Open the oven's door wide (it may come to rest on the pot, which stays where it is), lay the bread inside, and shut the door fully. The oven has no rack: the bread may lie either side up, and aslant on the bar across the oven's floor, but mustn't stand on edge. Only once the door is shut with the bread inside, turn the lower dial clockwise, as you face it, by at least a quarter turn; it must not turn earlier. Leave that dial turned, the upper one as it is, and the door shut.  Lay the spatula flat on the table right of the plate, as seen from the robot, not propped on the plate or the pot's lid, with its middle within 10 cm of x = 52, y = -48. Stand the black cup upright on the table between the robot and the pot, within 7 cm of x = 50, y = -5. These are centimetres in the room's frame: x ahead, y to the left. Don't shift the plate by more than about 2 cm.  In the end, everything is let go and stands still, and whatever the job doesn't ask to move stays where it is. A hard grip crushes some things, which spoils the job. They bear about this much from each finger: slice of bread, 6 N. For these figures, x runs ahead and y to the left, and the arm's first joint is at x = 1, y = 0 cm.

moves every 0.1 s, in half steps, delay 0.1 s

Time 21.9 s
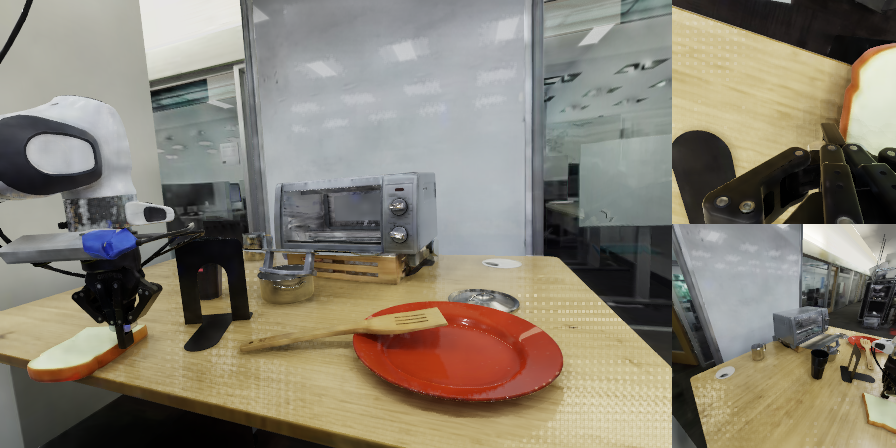C508 R421559365500600500400500507000e401399307

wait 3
R486504498
R472504494
R458504491
R449502487
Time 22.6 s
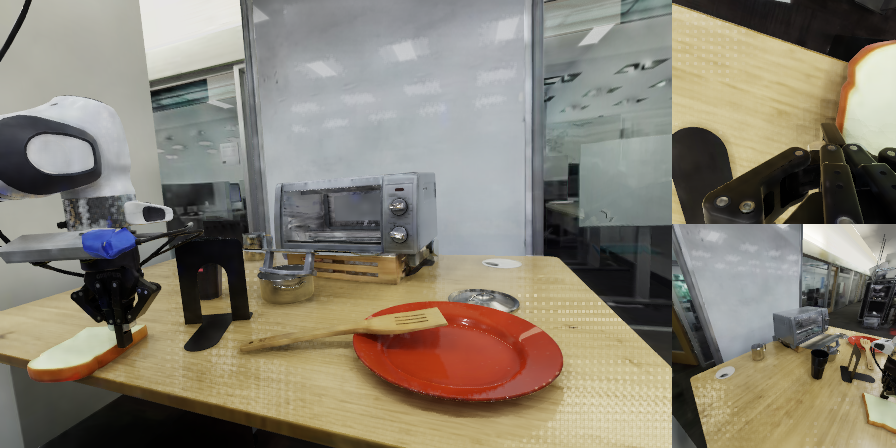C508 R419559366500600499400500506000e400399307

R446502483
R444500483
R461496485
R475494487
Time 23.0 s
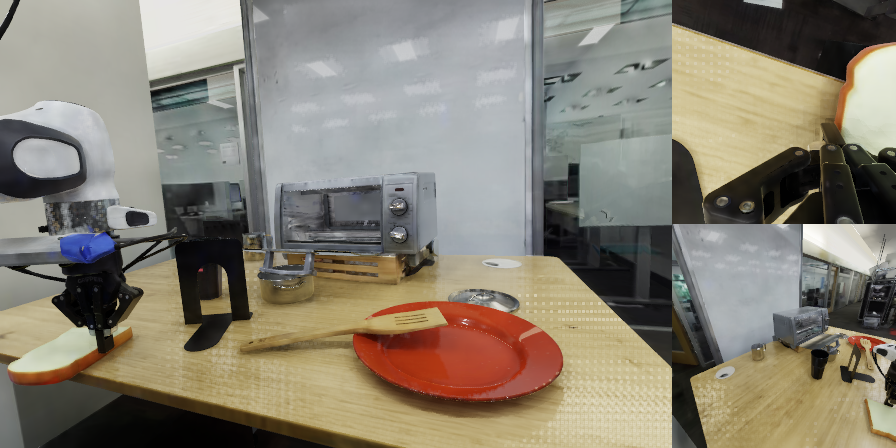C508 R412560364499600498400499506000e399399308

R497484492
R511476494505502498500
R513446495505502498500
R511420494
